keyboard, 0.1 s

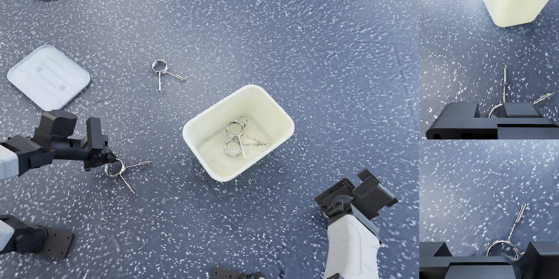R 342 698 59, 44 85 29, 57 -1 -82, 46. L -314 690 204, 65 74 15, 28 -5 -96, 6. Camera 717, -1 93 37, 100 1 0

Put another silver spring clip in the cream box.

R> x1 L> d14 r26 w9 i2 q4 l2 x6
